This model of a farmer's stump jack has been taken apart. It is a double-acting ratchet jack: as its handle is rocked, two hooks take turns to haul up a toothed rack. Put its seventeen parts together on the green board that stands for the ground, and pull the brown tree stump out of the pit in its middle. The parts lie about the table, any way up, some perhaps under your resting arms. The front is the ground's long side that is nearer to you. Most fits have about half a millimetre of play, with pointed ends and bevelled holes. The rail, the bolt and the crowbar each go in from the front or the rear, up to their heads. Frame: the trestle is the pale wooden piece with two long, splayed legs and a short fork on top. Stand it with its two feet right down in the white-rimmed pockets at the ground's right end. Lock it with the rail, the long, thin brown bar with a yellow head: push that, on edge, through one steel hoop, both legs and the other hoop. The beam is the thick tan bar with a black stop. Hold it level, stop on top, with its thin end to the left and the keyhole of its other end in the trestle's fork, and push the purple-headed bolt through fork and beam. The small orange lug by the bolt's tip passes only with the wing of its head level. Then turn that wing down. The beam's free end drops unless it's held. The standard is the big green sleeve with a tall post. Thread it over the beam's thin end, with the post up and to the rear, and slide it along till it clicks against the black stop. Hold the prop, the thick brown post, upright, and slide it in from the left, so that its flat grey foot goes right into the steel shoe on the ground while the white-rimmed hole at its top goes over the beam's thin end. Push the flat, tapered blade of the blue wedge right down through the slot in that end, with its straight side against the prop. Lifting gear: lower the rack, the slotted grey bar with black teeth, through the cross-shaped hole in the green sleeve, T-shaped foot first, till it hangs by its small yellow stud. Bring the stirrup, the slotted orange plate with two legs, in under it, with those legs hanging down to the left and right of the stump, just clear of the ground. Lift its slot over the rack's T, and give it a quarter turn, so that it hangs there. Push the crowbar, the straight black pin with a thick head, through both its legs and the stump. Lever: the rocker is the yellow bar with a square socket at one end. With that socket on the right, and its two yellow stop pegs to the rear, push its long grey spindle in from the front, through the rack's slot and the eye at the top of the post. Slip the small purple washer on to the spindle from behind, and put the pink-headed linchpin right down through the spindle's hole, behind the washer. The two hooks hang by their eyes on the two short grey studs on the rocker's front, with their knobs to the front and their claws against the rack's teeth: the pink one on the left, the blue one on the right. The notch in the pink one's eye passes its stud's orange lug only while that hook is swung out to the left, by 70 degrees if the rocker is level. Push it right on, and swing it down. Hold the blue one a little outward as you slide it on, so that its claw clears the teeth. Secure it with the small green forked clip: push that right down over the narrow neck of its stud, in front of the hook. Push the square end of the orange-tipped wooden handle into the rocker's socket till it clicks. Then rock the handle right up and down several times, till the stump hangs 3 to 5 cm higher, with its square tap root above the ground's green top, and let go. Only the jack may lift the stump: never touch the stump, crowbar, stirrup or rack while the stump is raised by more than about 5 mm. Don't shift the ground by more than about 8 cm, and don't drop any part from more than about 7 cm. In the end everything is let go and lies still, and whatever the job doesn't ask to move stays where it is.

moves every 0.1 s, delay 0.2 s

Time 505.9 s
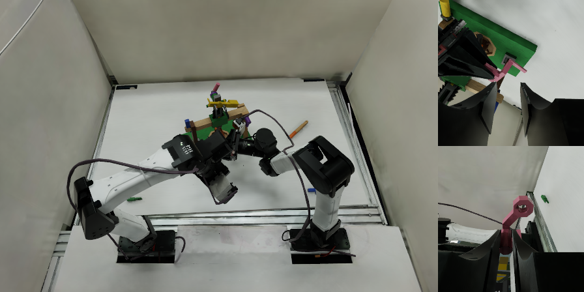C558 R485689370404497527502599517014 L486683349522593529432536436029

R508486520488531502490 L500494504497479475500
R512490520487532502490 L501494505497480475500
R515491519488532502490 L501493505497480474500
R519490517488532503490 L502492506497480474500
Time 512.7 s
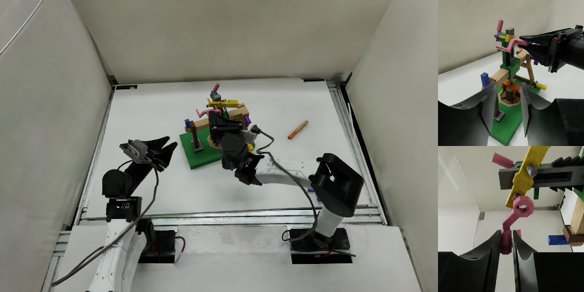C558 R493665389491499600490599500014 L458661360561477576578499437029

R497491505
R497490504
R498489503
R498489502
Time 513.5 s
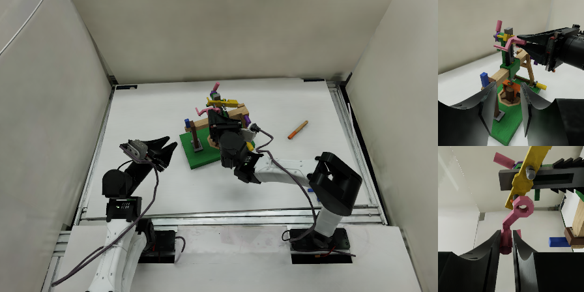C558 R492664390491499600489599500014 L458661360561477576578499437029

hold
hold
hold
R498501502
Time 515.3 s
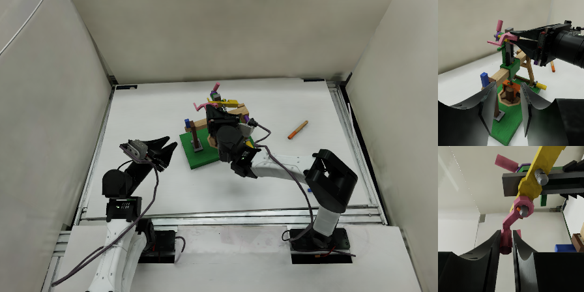C558 R491663394491499600489599500014 L458661360561477576578499437029

R496500496505501488490
R497500497506501487490
R497500497507501485490
R497501496507501484490
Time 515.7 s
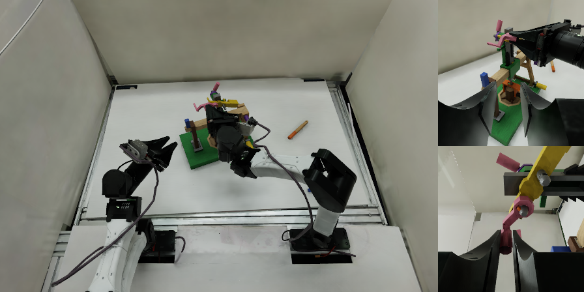C558 R490663395491497600498600503014 L458661360561477576578499437029

R498501495508501483490
R498501494508501482490
R498501494509500481490
R499502493509500480490
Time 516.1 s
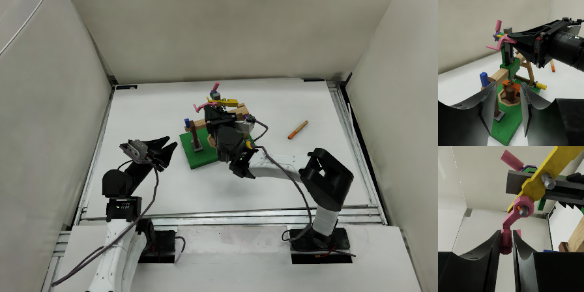C558 R489664395491493599513599508014 L458661360561477576578499437029

R499503493510501479490
R499503493510501478490
R499504493511500477490
R500505494511500477490
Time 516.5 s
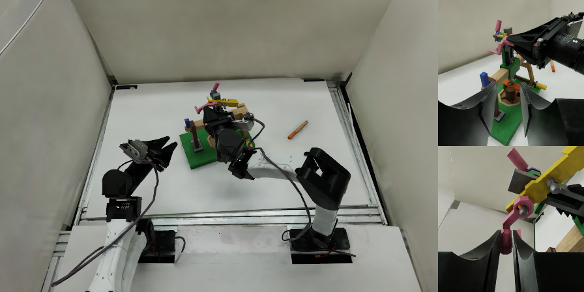C558 R489664395490488599532594514014 L458661360561477576578499437029

R500505494511500476490
R501505495511500476490
R502506496511500476490
R503506496511500475490
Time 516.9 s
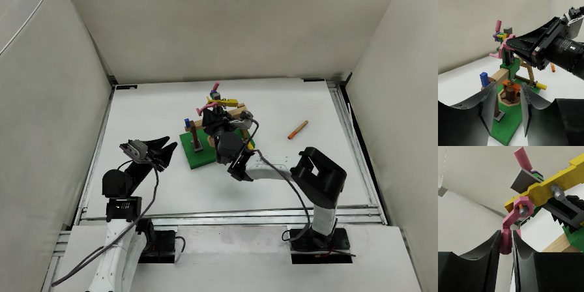C558 R488665395487483598551584521014 L458661360561477576578499437029

R502506496511500475490
R502506495511500475490
R502506496511500475490
R502506496511499475490
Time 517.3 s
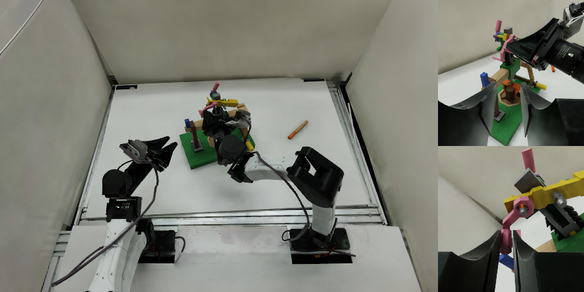C558 R488667394483478596568568527014 L458661360561477576578499437029

R503506497511499475490
R503506497511499475490
R503506497511499475490
R504506497510499476490
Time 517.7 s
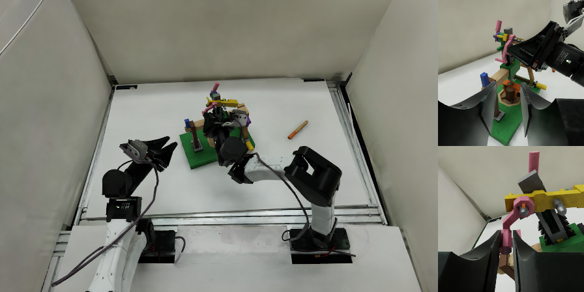C558 R488668394478475594581549532014 L458661360561477576578499437029

R505507497510499477490
R504506497508499482490
R504505497507500486490
R504504497505500491490
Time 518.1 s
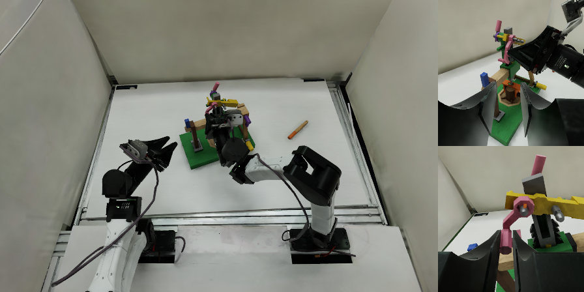C558 R488669394472473592589530535014 L458661360561477576578499437029

R503504497503499494490
R503503497502499496490
R503503496502499497490
R503503496502499498490
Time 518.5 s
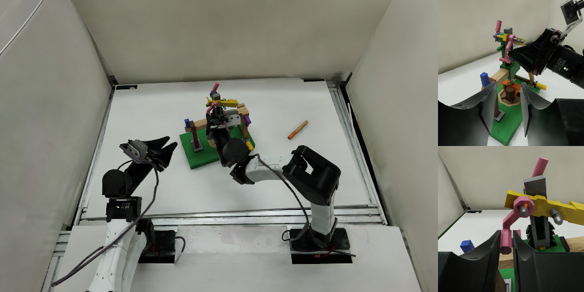C558 R488670394471472592590523536014 L458661360561477576578499437029

R503503496
R503501497
R502500498
hold
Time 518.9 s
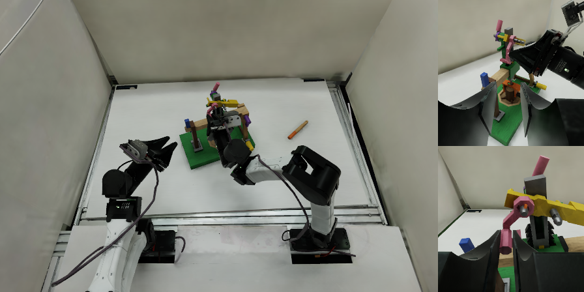C558 R488670394470471591590522537014 L458661360561477576578499437029

hold
hold
hold
R500500500499500500523
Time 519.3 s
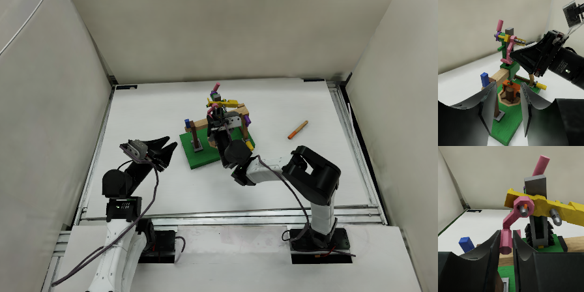C558 R489670393469471591590521537014 L458661360561477576578499437029

R499499500499500501523
R500500501499501500521
R501500501
R505498493499502499500
R509495484498502498500
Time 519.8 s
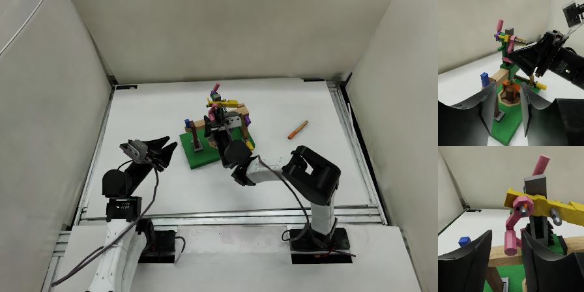C558 R489670393469471591590521537036 L458661360561477576578499437029

R515494471498502495500
R520486462498501494500
R517483461498500494500
R525491474497502491500
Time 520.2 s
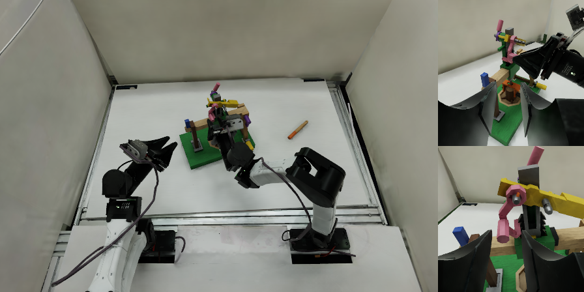C558 R493672388468475591592517536036 L458661360561477576578499437029

R534503489495505487500
R542516498493507482500
R545519503492507481500
R548517507492507482500
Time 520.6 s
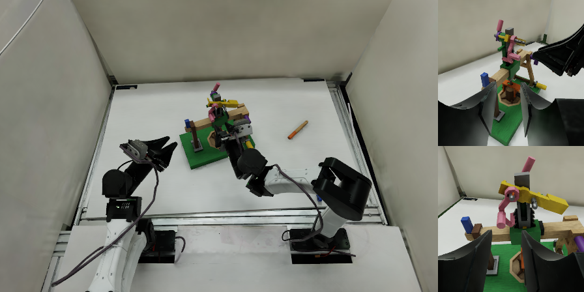C558 R500669381466480592593510536036 L458661360561477576578499437029

R547518508491506482500
R531515505493503486500
R529517504492502486500
R530520503491502486500
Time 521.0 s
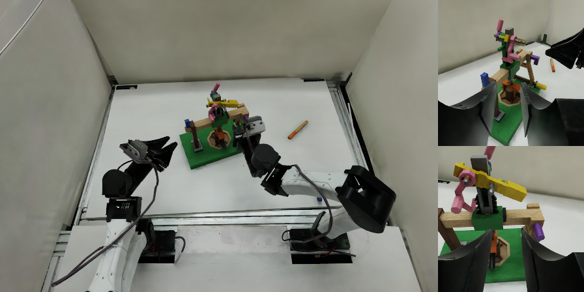C558 R516671384472490596596498528036 L458661360561477576578499437029

R539521504490503485500
R533515503492503489500
R532515501491502490500
R532518499490502489500
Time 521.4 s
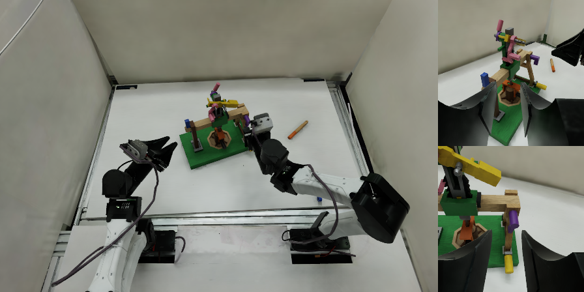C558 R527675386476500597596489524036 L458661360561477576578499437029

R539522499488503488500
R533517499491503490500
R533518497490502491500
R532520494488501491500
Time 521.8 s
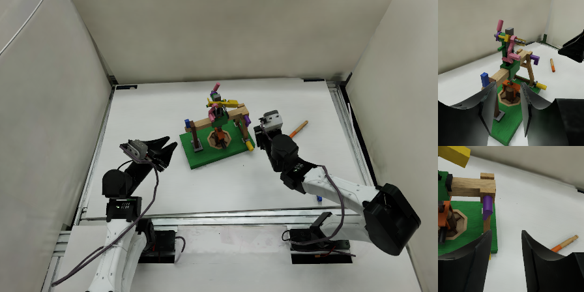C558 R538679387480510597596482522036 L458661360561477576578499437029

R539522493487502490500
R532517494490502492500
R531519491489502492500
R531522489487501492500
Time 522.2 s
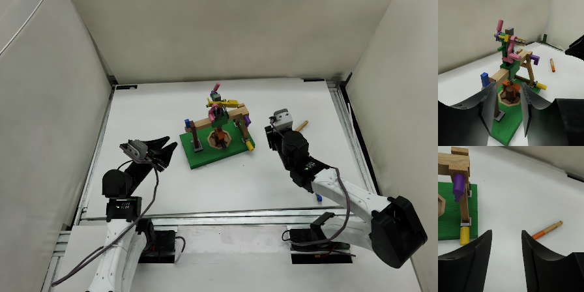C558 R549683387485520597595477520036 L458661360561477576578499437030

R537524487485502492500
R531518489488502494500
R528520485487502495500
R528522482486501495500
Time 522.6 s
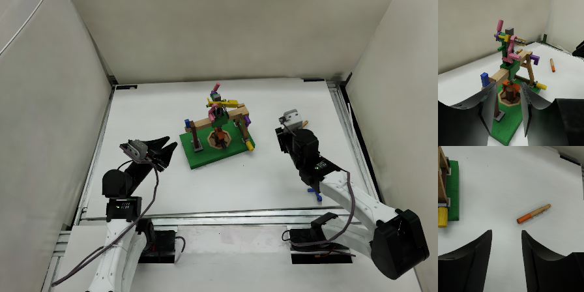C558 R560688385490531594595474519036 L458661360561477576578499437030

R534524479484502495500
R529519483488502496500
R525520479487501497500
R523522476485501498500
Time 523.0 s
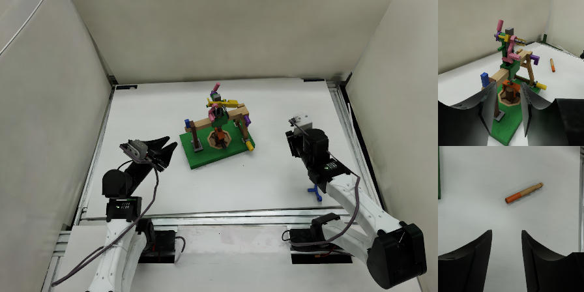C558 R570693381495542590594473518036 L458661360561477576578499437030

R528524471483502498500
R524519477486502498500
R520520473486502499500
R518521470485501501500
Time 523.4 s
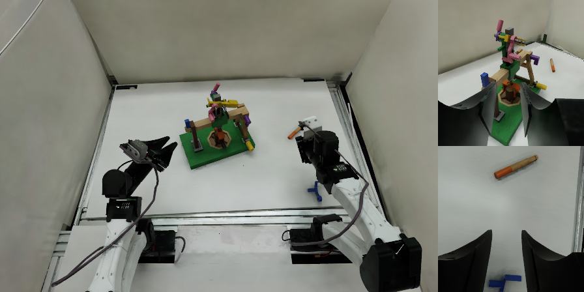C558 R579699374499554584595474518036 L458661360561477576578499437030

R522523464483503502500
R518518471486503501500
R512520467485502502500
R509521463484502504500
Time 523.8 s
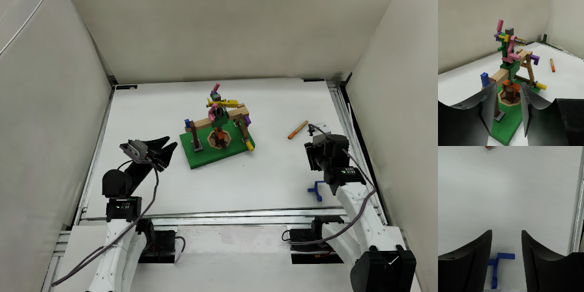C558 R587703367502563577596477516036 L458661360561477576578499437030

R512522458482504505500
R511523453481506507500
R504524450481505509500
R499522452482504510500
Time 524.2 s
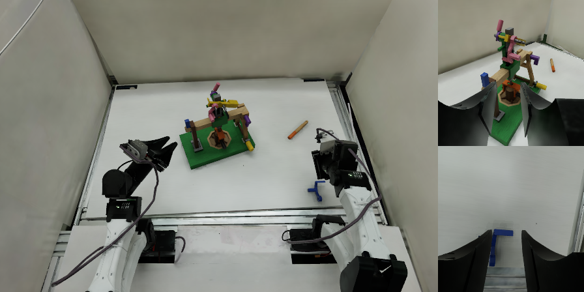C558 R591708357503573568598483513036 L458661360561477576578499437030

R497520456485505510500
R496517462487506510500
R496515469490506509500
R494515477491503507500
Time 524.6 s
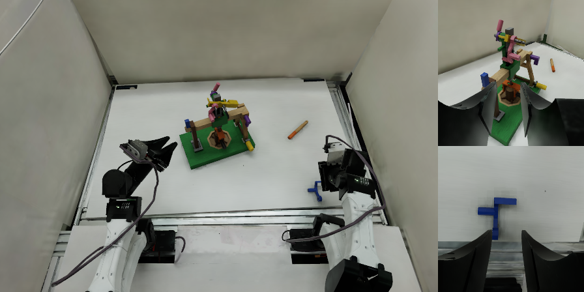C558 R593714345502581559599492507036 L458661360561477576578499437030

R493515484493501506500
R492515488494499504500
R494513491495499504500
R495511492496499503500
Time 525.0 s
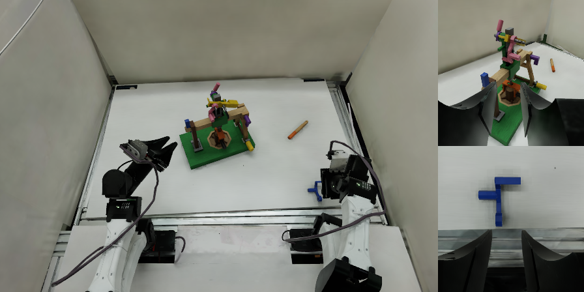C558 R593718340500584554600498503036 L458661360561477576578499437030

R496510493496500502500
R496510494496500502500
R496508495497500502500
R498505497
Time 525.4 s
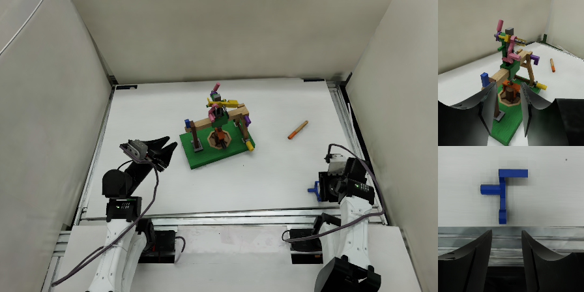C558 R592721338498586551600500503036 L458661360561477576578499437030

R499503498
hold
hold
hold
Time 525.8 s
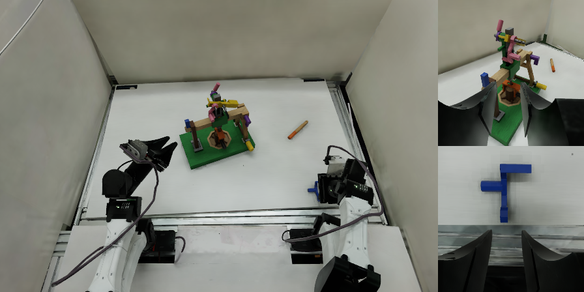C558 R591722338498586550600501503036 L458661360561477576578499437030

hold
R499507506501501500500
R500513511503502499500
R501512511503502499500
R501511510503502499500
R503509508502502498500
R502512505
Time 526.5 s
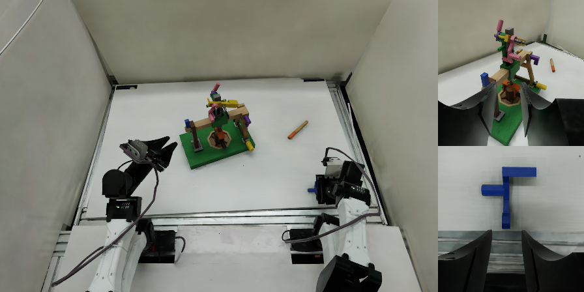C558 R591726339497585552600501503036 L458661360561477576578499437030

R501512503
R502508503499501499500
R502507503
R502507501
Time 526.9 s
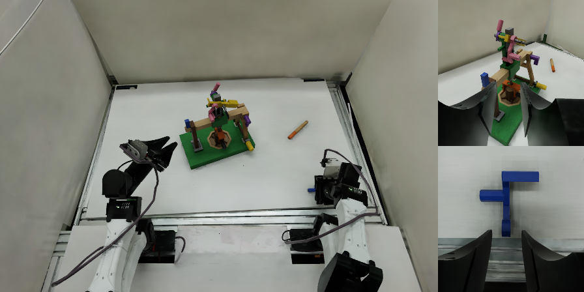C558 R590729340497585552600502503036 L458661360561477576578499437030

R501509499498501499500
R501507499
R501504501
R502502501
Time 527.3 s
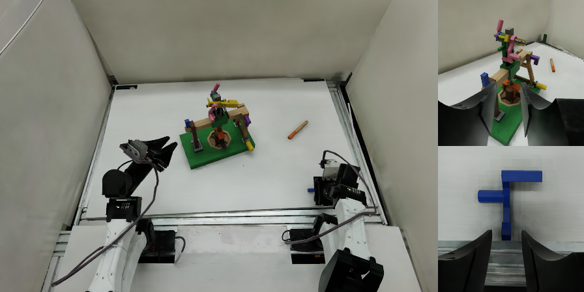C558 R590732339497586551600502503036 L458661360561477576578499437030

R502501501
R502501501
R502501500
hold
